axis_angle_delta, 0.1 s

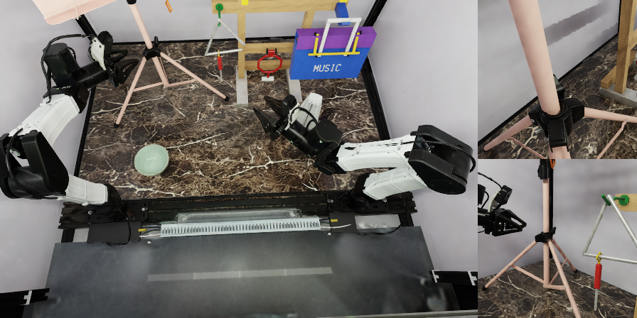R 226 -81 264, 66 72 20, 74 -67 0, 44. L 418 313 262, 68 -71 -19, -73 -67 -14, 41. Camera -189 -3 878, 38 -1 -92, -4 -100 -1

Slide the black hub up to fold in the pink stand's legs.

right position: 0.0 0.0 0.0; gripper: 4.5
left position: -0.8 1.2 -1.5; rotation: -0.26 0.96 0.08 5.2; gripper: 4.1
